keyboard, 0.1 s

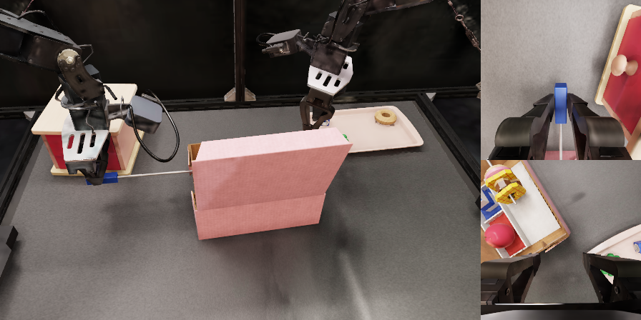R 127 423 540, -20 98 -4, 38 12 92, 53. L -233 460 451, 0 100 0, -16 0 99, 14. Camera 530, 0 69 73, 100 0 0

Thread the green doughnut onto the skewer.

R> d6 f4 w7 k1 e2 l3 L> x14
